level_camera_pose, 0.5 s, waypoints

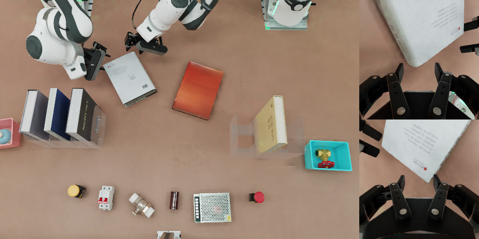R -321 998 587, 37 86 35, -46 50 -74, 59. L -200 997 646, -57 82 -5, -81 -57 -11, 60. Camera 1045, 0 95 31, 100 0 0
R420749397537586535454550426059 L450749411443582495419443489060

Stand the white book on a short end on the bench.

R421754397536587534455548425060 L448753410442582495419442490060
